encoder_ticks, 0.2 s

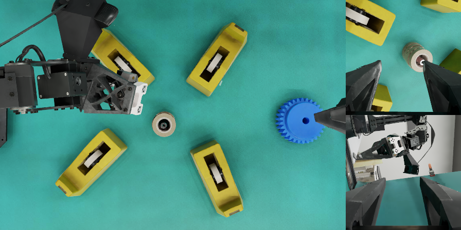R joints -33 -50 84 -49 -58 -48, 9 -217 252, -13 98 16, 8 -15 98, 37. L joints 7 -10 26 5 51 -70, 60 101 178, 12 -38 -92, -29 -90 33, 43. Camera -1 13 722, 2 0 -100, 1 -100 0
1673,1483,3003,1493,1383,1506,37,2126,1930,2348,2107,2626,1253,43

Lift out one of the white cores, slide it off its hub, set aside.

1620,1497,3027,1406,1305,1444,37,2142,2003,2256,2129,2748,1068,42
